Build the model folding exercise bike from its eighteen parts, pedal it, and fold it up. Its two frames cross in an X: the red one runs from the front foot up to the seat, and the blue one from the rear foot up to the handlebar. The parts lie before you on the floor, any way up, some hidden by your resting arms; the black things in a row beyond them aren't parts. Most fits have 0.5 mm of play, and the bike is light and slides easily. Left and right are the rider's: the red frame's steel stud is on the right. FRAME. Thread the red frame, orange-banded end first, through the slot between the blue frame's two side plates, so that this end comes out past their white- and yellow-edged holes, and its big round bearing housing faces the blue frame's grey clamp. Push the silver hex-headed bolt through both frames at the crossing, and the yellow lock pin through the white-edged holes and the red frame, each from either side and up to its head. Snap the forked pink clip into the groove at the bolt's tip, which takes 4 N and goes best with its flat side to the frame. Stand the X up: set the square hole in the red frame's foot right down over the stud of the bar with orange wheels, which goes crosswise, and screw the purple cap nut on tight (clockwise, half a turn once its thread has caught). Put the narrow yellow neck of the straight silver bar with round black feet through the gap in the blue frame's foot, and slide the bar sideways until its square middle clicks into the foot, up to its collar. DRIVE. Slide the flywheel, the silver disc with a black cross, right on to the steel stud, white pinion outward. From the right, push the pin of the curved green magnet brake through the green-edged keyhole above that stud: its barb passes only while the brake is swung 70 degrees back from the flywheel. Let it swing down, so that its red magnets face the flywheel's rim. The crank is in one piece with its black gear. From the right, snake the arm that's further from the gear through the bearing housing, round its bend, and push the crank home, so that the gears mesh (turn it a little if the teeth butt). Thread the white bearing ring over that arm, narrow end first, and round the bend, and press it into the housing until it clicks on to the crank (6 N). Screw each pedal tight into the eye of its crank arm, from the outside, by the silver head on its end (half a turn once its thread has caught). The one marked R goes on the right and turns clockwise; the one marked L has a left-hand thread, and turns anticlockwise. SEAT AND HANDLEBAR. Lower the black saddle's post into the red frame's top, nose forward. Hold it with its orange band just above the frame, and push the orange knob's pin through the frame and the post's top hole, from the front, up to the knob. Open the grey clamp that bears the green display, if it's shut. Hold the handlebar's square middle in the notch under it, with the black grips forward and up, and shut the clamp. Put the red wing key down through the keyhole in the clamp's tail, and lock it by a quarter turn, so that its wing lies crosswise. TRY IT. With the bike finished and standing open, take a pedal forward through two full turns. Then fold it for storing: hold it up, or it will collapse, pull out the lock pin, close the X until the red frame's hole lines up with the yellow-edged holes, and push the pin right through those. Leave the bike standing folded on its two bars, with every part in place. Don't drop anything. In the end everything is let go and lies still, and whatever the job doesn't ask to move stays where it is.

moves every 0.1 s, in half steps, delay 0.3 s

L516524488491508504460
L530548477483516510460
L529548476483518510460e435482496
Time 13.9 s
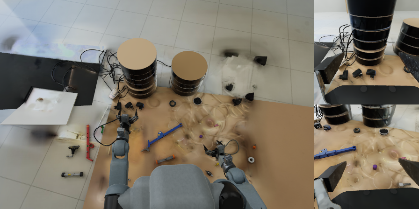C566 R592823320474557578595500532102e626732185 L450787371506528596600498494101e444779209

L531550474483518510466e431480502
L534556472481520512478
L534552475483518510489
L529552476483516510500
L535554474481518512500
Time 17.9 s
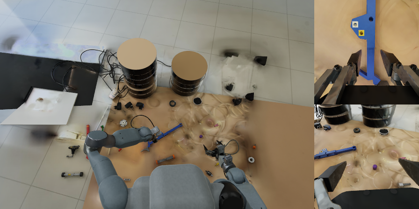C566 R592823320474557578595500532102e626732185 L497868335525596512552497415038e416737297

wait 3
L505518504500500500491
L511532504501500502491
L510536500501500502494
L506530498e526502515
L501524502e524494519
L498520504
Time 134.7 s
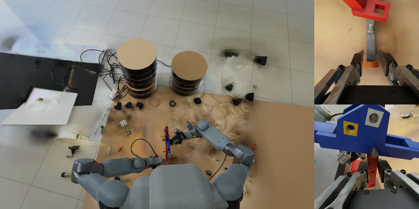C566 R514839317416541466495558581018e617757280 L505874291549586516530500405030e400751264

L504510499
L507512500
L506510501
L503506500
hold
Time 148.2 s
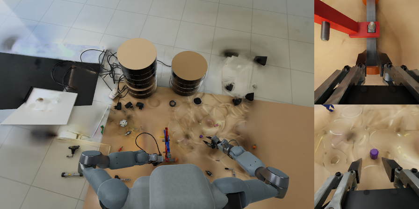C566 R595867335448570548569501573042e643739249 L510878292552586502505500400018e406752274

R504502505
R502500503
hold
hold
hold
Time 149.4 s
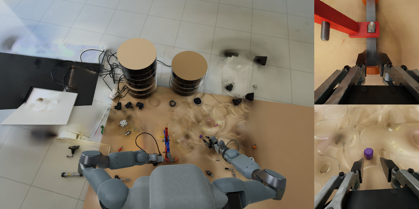C566 R595872339461571559583500556035e641743247 L510878292552586502505500400018e406752274

R499510508
R497510512
R496508511
R497510510
R498510507
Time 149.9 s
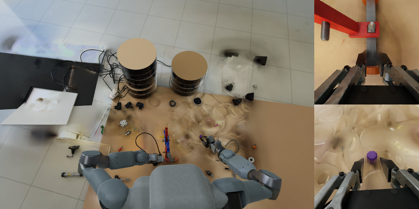C566 R592875341463570561586501551035e638747247 L510878292552586502505500400018e406752274

R499508506
R500506503
R500504500
hold
R500502497499500498466
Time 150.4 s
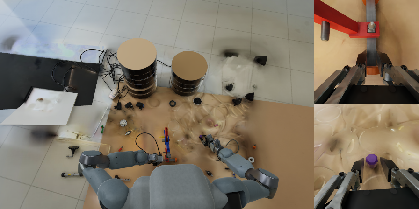C566 R591877343463570561586501551035e637749248 L510878292552586502505500400018e406752274

R500502497499500498466
R498500501500500500477
R498500501500500500480
R500500500500500500480
R500500500500500500480
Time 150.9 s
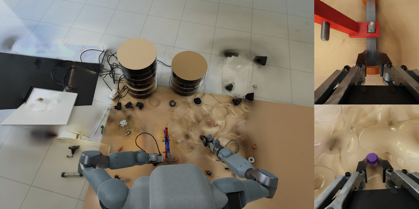C566 R591877343464570561586500551022e637749248 L510878292552586502505500400018e406752274

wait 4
R500452500
R500404500
R473412488503494500490
R440448470502486503490
R431474454500484503490
R442484456498484501490
R439490456498484501490
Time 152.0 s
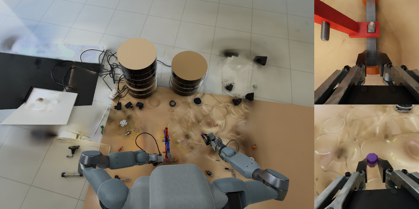C566 R588863342463570561585499553022e643740246 L510878292552586502505500400018e406752274

R435494454500482500490
R456496468499488498490e499504488
R457496470497490500490e499504488
R445490466501486502490
R432490459501482502490
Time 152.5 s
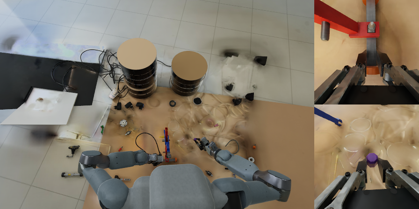C566 R573861332454570554576500565022e644738245 L510878292552586502505500400018e406752274

R452494466498488501490
R452494469498490501490
R445494464500486500490
R432492456500484503490
R454492472500488503490
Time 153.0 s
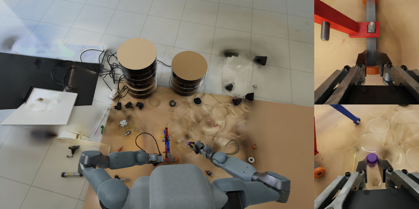C566 R561859324449571549568500573022e644739244 L510878292552586502505500400018e406752274

R454492472500488500490
R445492466500486500490
R430488457500484503490
R454492472500488500490e493514490
R453492470500488500490e491514492
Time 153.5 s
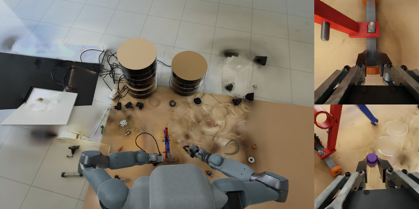C566 R549858315443571542559499581022e643740244 L510878292552586502505500400018e406752274

R445490466500486503490
R433490458500484503490
R454494472500488500490
R453490470498488501490
R446490465500486500490
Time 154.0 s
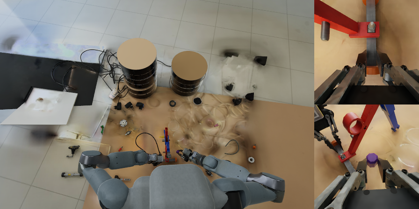C566 R536857306438571534548499588022e641744244 L510878292552586502505500400018e406752274

R437490460500484503490
R452492469500488503490
R470508483500492500490
R476520485
R483526488500496500490e482524493
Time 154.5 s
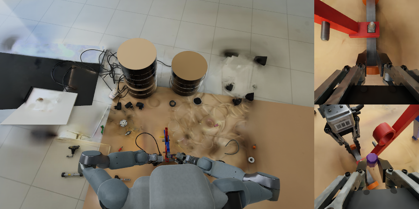C566 R523856298435571527538500593022e638748245 L510878292552586502505500400018e406752274

R490524490
R492518493500498500490
R494514495
R492514493498498501490
R494508495
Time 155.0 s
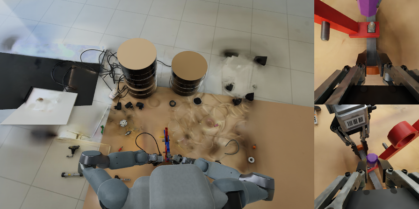C566 R518860295434571524533499594022e634753245 L510878292552586502505500400018e406752274

R499506498
R500506500
R500510500
R500512500
R500508500
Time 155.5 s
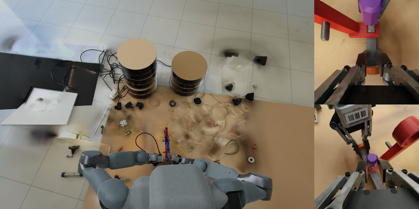C566 R516862294433571523533500595022e633754245 L510878292552586502505500400018e406752274

hold
hold
hold
hold
hold
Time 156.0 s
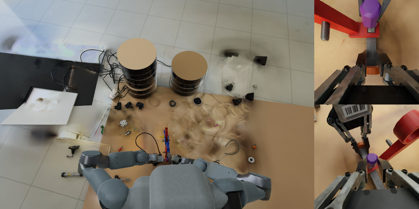C566 R516864294433571523533500595022e632755245 L510878292552586502505500400018e406752274

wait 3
R500502497
R500502497
R500504497
R499504496498502501490
R499506496
R502508496
R502508499
R502510499
R500508497
R502508499
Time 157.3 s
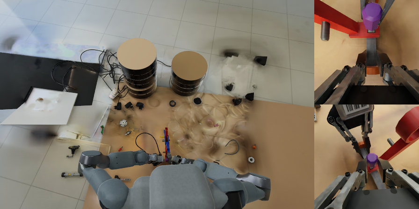C566 R516865294433570523533501594022e632756245 L510878292552586502505500400018e406752274

R502506499
R500504497
hold
hold
hold
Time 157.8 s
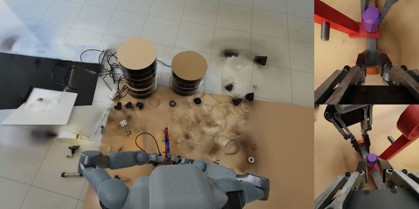C566 R516867294433570523533501594022e631757245 L510878292552586502505500400018e406752274

hold
R502502499
R502504499
R500504500500484500490
R500502497500470500490
R501500502500464500490
R501500502500464500490
R500500503500464500490
R500500503500466500490
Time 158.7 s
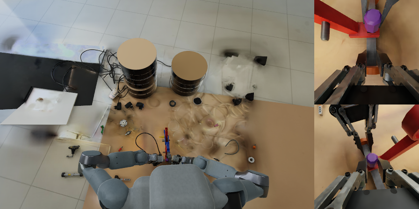C566 R516867293430570513520501598022e630757249 L510878292552586502505500400018e406752274

R500502503500466500490
R500502503500464500490
R501502502500464500490
R500500503500466500490
R500500503500466500490
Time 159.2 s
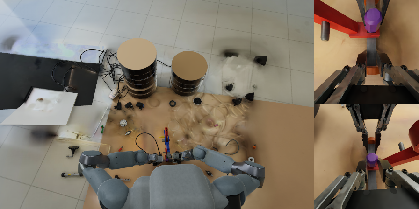C566 R516867292429570490487501599022e627757260 L510878292552586502505500400018e406752274

R500502503500464500490
R500502503500494500490e490508500
R499502506500524500490e519502458
R499498498500536500490
R498498497500536500490
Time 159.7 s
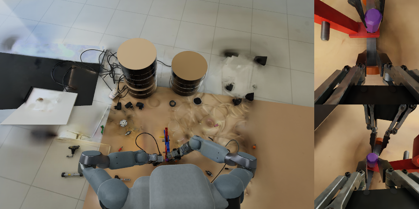C566 R516868292435570470459501591022e621758270 L510878292552586503505500400018e406752274

R498498497500536500490
R500498497500536500490
R499498496500536500490
R500498497500536500490
R499498498500536500490
